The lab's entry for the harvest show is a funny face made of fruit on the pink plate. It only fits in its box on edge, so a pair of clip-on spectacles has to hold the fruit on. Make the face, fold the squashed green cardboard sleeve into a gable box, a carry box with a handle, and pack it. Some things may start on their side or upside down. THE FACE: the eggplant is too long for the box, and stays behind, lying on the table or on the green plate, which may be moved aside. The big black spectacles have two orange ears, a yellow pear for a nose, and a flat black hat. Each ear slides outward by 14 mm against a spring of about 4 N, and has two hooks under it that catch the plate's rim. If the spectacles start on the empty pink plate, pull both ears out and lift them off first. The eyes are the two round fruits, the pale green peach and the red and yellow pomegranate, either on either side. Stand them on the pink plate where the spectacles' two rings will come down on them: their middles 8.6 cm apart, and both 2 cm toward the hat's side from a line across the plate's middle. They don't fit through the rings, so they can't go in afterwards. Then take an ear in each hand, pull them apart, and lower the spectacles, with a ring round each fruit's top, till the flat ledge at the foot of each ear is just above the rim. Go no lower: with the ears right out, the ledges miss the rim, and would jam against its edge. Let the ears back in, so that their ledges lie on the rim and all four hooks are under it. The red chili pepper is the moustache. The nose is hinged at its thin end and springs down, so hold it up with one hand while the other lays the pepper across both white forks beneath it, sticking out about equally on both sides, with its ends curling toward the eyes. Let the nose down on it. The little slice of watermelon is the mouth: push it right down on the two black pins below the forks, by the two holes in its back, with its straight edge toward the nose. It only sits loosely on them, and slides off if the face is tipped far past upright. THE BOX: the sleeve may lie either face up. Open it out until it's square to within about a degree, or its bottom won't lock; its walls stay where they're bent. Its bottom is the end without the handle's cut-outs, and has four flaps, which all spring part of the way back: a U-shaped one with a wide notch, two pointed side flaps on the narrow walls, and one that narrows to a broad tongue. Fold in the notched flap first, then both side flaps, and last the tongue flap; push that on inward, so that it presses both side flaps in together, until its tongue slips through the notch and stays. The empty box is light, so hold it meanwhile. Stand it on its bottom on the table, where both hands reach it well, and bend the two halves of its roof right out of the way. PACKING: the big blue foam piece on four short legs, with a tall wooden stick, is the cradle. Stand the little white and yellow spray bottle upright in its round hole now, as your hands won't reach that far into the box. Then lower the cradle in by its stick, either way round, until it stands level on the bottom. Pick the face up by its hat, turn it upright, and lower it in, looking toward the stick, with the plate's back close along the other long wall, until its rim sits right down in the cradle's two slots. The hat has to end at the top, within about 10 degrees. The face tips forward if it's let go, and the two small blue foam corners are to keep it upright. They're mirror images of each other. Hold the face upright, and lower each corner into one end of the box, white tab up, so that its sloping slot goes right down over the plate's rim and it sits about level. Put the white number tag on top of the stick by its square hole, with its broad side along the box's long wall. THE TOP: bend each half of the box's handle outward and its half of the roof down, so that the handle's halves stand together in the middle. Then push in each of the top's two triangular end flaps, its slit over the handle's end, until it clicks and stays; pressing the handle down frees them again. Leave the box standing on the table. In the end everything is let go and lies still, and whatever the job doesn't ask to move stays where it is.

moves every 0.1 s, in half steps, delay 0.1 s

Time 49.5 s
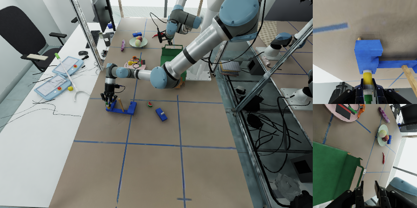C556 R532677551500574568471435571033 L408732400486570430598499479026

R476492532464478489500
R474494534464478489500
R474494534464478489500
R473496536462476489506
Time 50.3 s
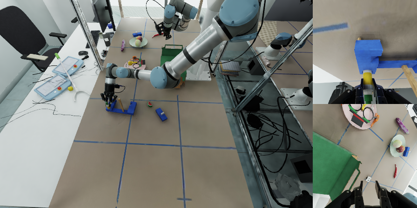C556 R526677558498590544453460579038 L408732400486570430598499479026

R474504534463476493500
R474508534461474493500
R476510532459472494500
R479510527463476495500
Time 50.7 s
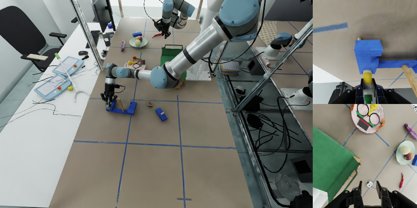C556 R523678563497596529444475579041 L408732400486570430598499479026

R479514527461474495500
R479518525459472498500
R483516521465476499500
R484522518462474499506
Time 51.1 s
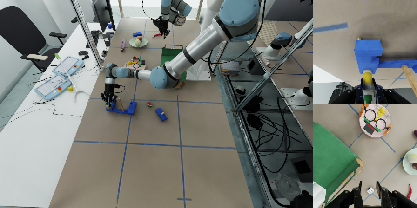C556 R521680566497599512435489575041 L408732400486570430598499479026

R488528516462472501506
R489526512466474501506
R493532509464474503508
R495534507464474503500
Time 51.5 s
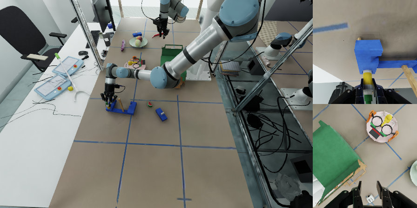C556 R519683568497600497427500568045 L408732400486570430598499479026

R497536505464476505500
R496538503464474505500
R498542500465476507500
R498544500465474507500
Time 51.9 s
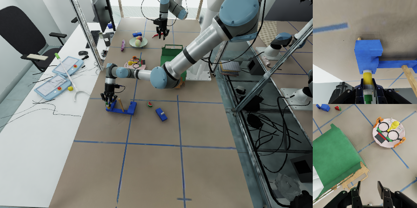C556 R519687568496598482420508560049 L408732400486570430598499479026

R498536500473480506500
R500536500473480506500
R500538498473480506500
R500540498471478506500
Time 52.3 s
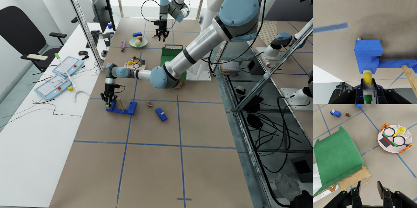C556 R519692568496595469415513551049 L408732400486570430598499479026

R500532498475482506500
R500534500475482507500
R498536500473482510500
R498540500469482512500
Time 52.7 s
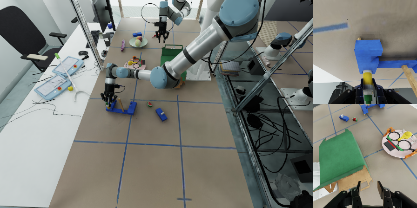C556 R519697568497591458411516542049 L408732400486570430598499479026

R498534500475486511500
R500536498473486512500
R502538498474484514500
R502542498470484516500
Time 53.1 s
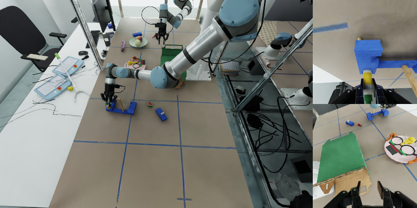C556 R518701568495585448407516534049 L408732400486570430598499479026

R502534498476486513500
R502534498476486513500
R502534498476486513500
R502536498474486514500
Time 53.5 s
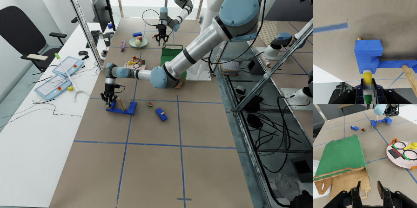C556 R518705567494578438405513527049 L408732400486570430598499479026

R502534498476486513500
R502532500476488513505
R502530500478488513505
R502528500479490511505
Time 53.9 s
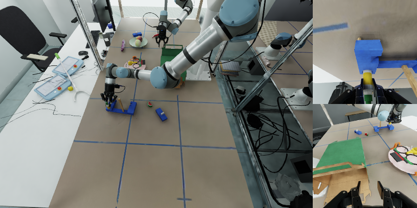C556 R518709567493571430403510520049 L408732400486570430598499479026

R500526500481490511505
R500524498483490510500
R500522498485490508500
R502518498487492508500
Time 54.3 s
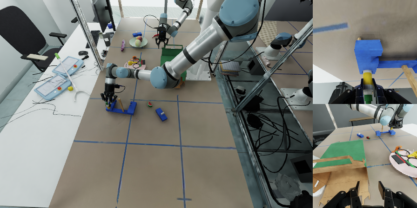C556 R518713567493565425401507515054 L408732400486570430598499479026

R502516498487494506500
R502514498489494506500
R500512498489494506500
R500512498491494505500
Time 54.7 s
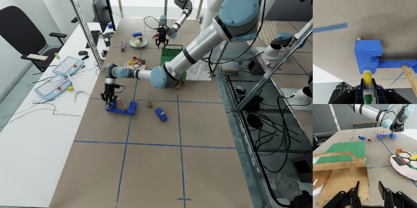C556 R518715567494561421401505512054 L408732400486570430598499479026

R500512498491496505500
R502510498493496505500
R501510496493496505500
R501508496494496503500
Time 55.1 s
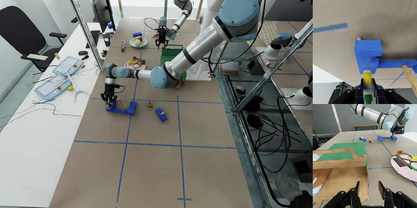C556 R518716567494558418401503510054 L408732400486570430598499479026

R501508496494496503500
R500508498494496503500
R502508498494496503500
R502508498492496503500
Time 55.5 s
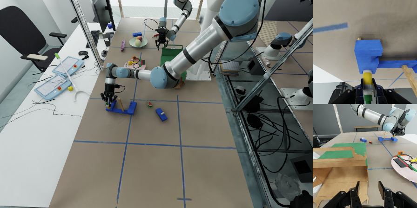C556 R518717567494556417400502509054 L408732400486570430598499479026

R502508498492496503500
R502508498492496503500
R500508498494496503500
R500508498494496503500
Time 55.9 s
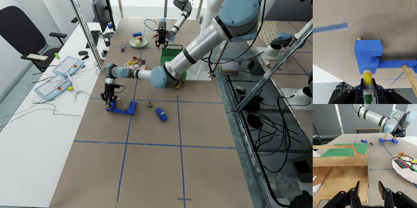C556 R518718567495553416400501507054 L408732400486570430598499479026

R500506498
R502504498
hold
hold
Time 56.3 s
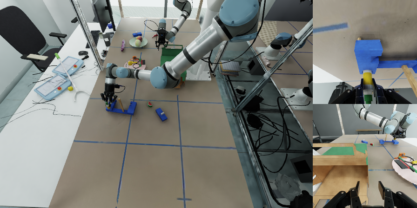C556 R518719567495552415400501506054 L408732400486570430598499479026

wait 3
R500504488
R499510478
R498514468
R495518462
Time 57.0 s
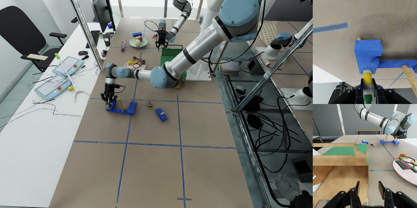C556 R519719565496551414400500505054 L408732400486570430598499479026

R494520458
R494522456
R494522456
R494522458
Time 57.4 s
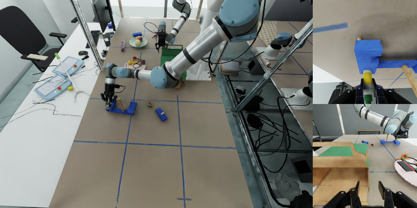C556 R518721561496551414400500505054 L408732400486570430598499479026

R494522458
R496524458
R496524458
R496526458
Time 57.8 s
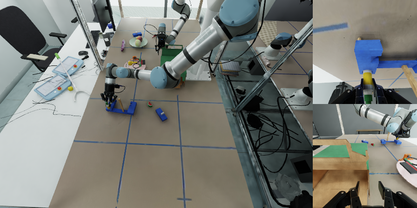C556 R518724556496551414400500505054 L408732400486570430598499479026

R496526458
R496526458
R496526458
R497524460
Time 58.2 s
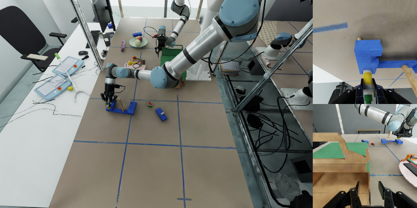C556 R518727551496551414400500505054 L408732400486570430598499479026

R497524460
R497526460
R497526460
R497526460
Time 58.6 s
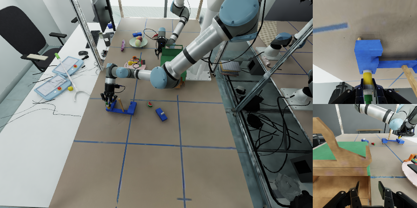C556 R517730546496551414400500505054 L408732400486570430598499479026

R495520466
R496516474
R498510484500500500460
R499506490500500500460
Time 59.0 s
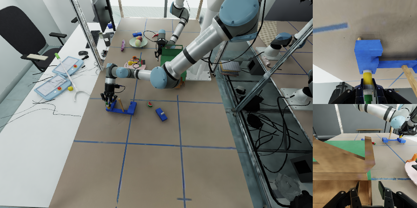C556 R517733542496551414400500505054 L408732400486570430598499479026

R499502494500500500460
R498502498
R498500498500502500460
R498500500500502500471
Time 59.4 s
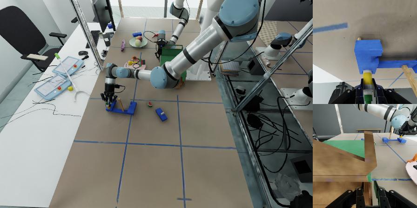C556 R517733541496551414400501505022 L408732400486570430598499479026

R498500500500502500486
R498500500500500500487
R500500500500500500493
R500500502
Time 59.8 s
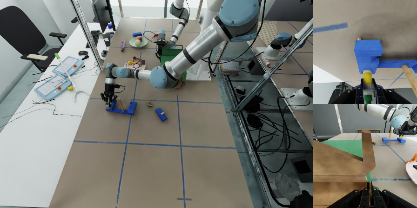C556 R517733540495551414400500506004 L408732400486570430598499479026

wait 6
R490472501502500512497
R480444501502500526497
R474418500503500538497
R470402500503502548497
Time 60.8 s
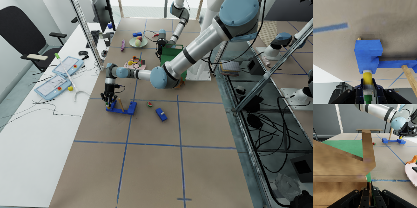C556 R517731541494551414400496505004 L408732400486570430598499479026

R472394502503502552497
R476392501503502554497
R484396502504500556497
R490398501504500556497
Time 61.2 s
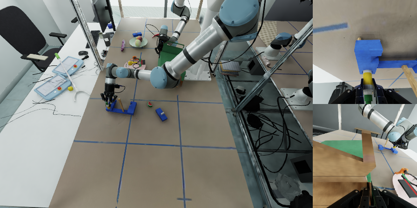C556 R513719541483550415403476506004 L408732400486570430598499479026

R496402501504500556497
R502406500504500556497
R508410499504500556497
R512414498504500556497
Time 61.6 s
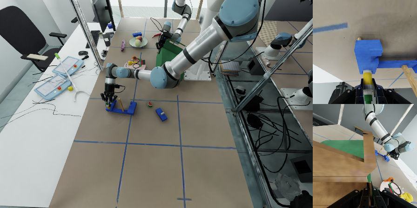C556 R512707541472546416411454505004 L408732400486570430598499479026

R515418508501502554497
R519420518499502555497
R518418546497504555497
R518414570493506553497
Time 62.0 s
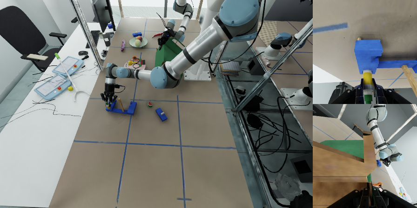C556 R514697542462539416424435505004 L408732400486570430598499479026

R514410591491508554497
R514406605489510554497
R514406613487510554497
R514404617487510554497
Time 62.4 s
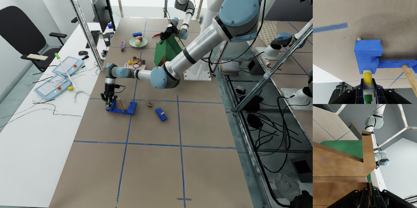C556 R516685553451524416444418509004 L408732400486570430598499479026

R515404621485510553497
R515404621485510553497
R515404623485510553497
R515406623485510553497
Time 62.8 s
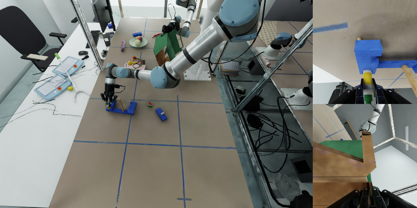C556 R518676566445510417461409515004 L408732400486570430598499479026

R515406623487510552497
R515406623487510552497
R515406623487510552497
R515406623487510552497
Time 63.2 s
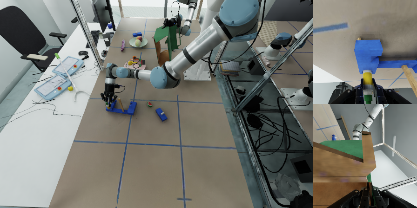C556 R520664580441492419482404522004 L408732400486570430598499479026

R515406623485510553497
R515408623487510554497
R511430595490508542497
R507452566494506529497
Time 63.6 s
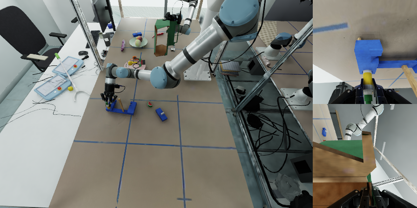C556 R522653595442475422504404528004 L408732400486570430598499479026

R503472538496504517497
R501486520497502508497
R499494510
R499498506
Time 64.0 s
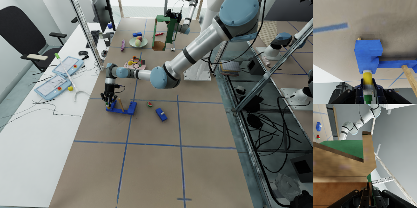C556 R523649601443468424514406530004 L408732400486570430598499479026

hold
hold
hold
hold
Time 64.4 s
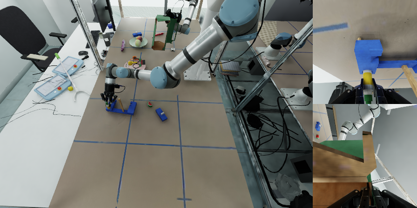C556 R523649601443467424514406530004 L408732400486570430598499479026

hold
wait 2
L500500500500500500522
L500500500500500500522
L500500500500500500522
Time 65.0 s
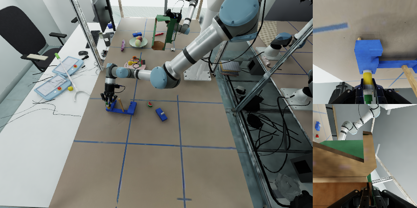C556 R522648601443467424515406530004 L408732400486570430598499479026

L500500500500500500522
L500500500500500500519
hold
hold
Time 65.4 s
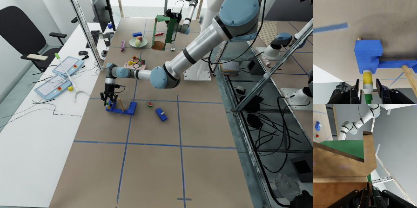C556 R522649601443467424515406530004 L408732400486570430598499479048

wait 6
L508466531
L515434563
L536406588510500501488
L554390602520500499488
L579382604536502497470
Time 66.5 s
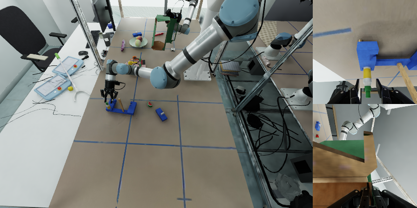C556 R522648601443467424515406530004 L410726406486571431598500479048

L594380600546502498470
L577406574538502497461
L585406573542502496464
L589404573546502496476
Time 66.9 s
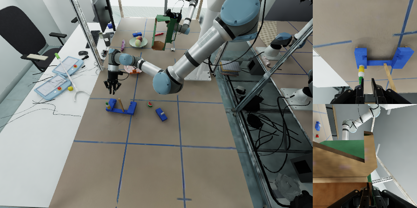C556 R522648601443467424515406530004 L419712418486581443598502479021

L572424557536502497482
L552446541526502498494
L532468524516500500500
L516484512508500499500
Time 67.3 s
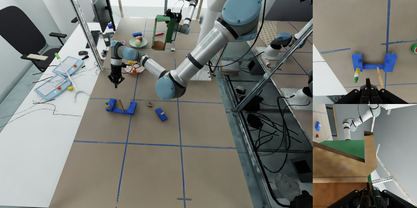C556 R522648601443467424515406530004 L428703425487589456598504478000

L509492505
L504496501
hold
hold
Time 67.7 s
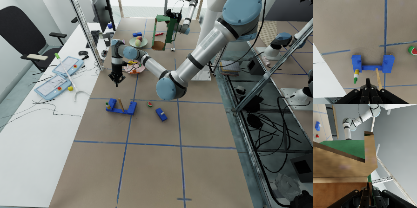C556 R522648601443467424515406530004 L429702426487590459598504478000

hold
L500500502502500502500
L500504514507500505500
L499508535514500510500
L498512559520502515500
L502518587531502520500
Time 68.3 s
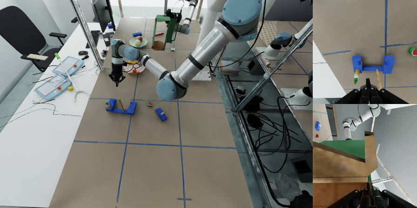C556 R522648601443467424515406530004 L429702427485591461597507479000

L508520616539502523500
L515516641550502525500
L529510664558502526500
L543500682568504525500
